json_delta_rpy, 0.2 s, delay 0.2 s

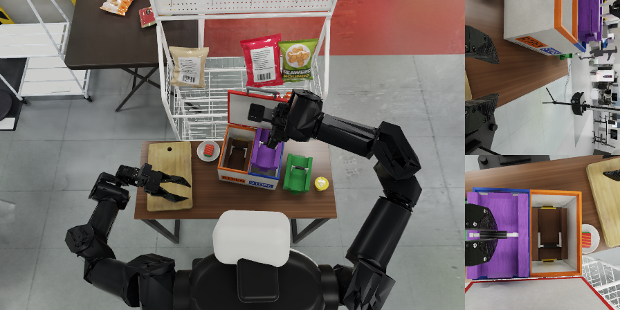R 495 -95 257, 5 20 -98, 98 -22 1, 12. L 362 222 109, -20 -89 -41, -98 22 0, 47. Camera 9 43 1347, 38 0 -93, -3 -100 -1

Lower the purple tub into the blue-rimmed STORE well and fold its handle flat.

{"right": {"position": {"x": 0.1, "y": -0.2, "z": -20.7}, "grip": 0.00}, "left": {"grip": 0.51}}
